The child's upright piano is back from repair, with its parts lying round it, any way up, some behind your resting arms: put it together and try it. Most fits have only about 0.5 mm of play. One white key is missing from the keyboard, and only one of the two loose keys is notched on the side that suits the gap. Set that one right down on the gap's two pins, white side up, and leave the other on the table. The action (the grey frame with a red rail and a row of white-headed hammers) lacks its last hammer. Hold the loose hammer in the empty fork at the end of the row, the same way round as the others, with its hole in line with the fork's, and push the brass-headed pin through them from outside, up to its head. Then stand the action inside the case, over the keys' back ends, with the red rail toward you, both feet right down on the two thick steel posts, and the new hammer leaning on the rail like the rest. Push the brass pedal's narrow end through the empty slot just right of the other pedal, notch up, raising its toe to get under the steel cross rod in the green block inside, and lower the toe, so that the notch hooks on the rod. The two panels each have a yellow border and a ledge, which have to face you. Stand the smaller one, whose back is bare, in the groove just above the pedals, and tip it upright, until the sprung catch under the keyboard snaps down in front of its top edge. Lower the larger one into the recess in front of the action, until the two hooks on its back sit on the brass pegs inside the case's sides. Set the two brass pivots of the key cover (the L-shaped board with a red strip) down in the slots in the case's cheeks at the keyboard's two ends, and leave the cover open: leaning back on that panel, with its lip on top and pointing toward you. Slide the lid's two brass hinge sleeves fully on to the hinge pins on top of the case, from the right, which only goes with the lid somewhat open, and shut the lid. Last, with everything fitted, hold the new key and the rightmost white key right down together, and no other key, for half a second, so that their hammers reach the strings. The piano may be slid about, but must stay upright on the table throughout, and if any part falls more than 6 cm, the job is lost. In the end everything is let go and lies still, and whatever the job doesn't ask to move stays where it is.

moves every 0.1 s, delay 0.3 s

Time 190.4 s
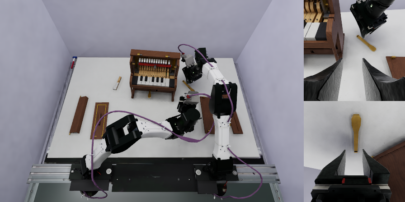C559 R563730425471587540418499442035 L549696375510503599600501490030

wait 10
R498501498
R495502499
R494506500
R494510501
R495515502
R494519502
R493522502
R493524500
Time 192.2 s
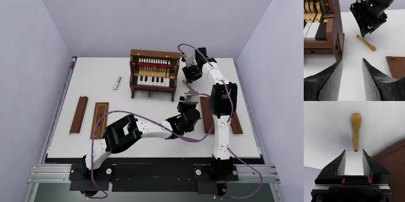C559 R563730425471587540418499442035 L549696375510503599600501490030

R494526498
R495525497
R496524497
R496523497
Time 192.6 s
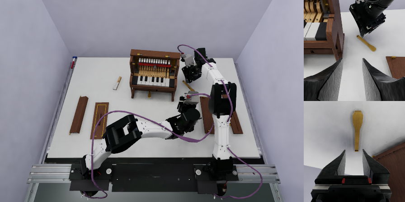C559 R562732426470586541419500442035 L549696375510503599600501490030

R496522497
R496521497
R497520496
R497519496
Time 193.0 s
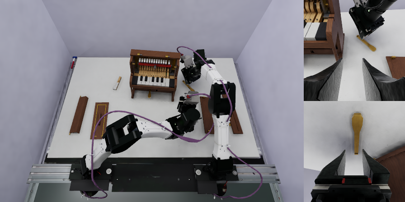C559 R562734427470586541419500442035 L549696375510503599600501490030

R497517495
R497516496
R497516496
R497516495
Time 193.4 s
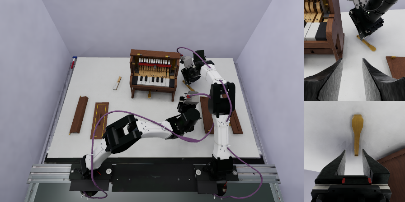C559 R562735427470586541419500442035 L549696375510503599600501490030

R497515495
R498510497
R500504500
hold
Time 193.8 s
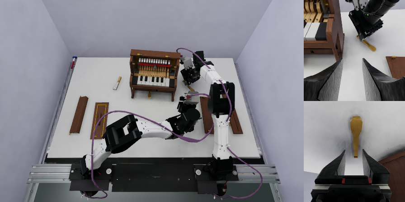C559 R561738426470586540418499442035 L549696375510503599600501490030

hold
hold
hold
R501500499500500500464 L499500499500500500538
